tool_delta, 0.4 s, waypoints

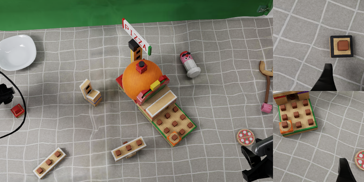R 279 760 167, -30 72 63, 91 0 42, 36. L -413 862 334, -19 88 44, 91 -1 41, 58. Camera 929, 0 92 38, 100 0 0

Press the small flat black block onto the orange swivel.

R502502500499501502499 L509494514503502498501
